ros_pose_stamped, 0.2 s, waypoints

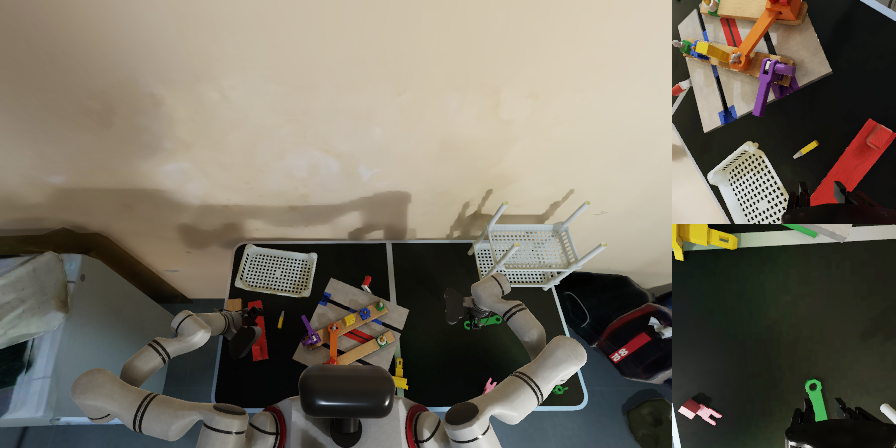R 331 -417 112, 3 -14 -99, 100 -4 3, 29. L 322 268 151, 32 -30 -90, -64 63 -44, 34. Camera -12 21 1329, 50 0 -87, 0 -100 0
right_pose: {position: {x: 0.3307, y: -0.4175, z: 0.1123}, orientation: {x: 0.720, y: 0.690, z: -0.037, w: 0.059}}
right_gripper: {position: 0.0289}
left_pose: {position: {x: 0.3216, y: 0.2680, z: 0.1511}, orientation: {x: -0.378, y: 0.898, z: -0.206, w: 0.093}}
left_gripper: {position: 0.0335}

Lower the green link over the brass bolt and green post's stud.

right_pose: {position: {x: 0.3381, y: -0.4434, z: 0.0946}, orientation: {x: 0.692, y: 0.718, z: -0.041, w: 0.060}}
right_gripper: {position: 0.0301}
left_pose: {position: {x: 0.3217, y: 0.2679, z: 0.1513}, orientation: {x: -0.378, y: 0.898, z: -0.205, w: 0.093}}
left_gripper: {position: 0.0339}
